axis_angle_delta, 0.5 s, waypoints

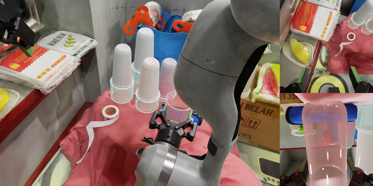R 451 -124 112, 94 -34 2, 34 94 2, 78. L 349 296 392, 49 -1 -87, -1 -100 1, 87. Camera -72 22 668, 73 -2 -68, 0 -100 3

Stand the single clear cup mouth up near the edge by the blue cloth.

right position: -0.3 0.0 -0.7; rotation: -0.01 0.99 0.13 1.1; gripper: 7.8
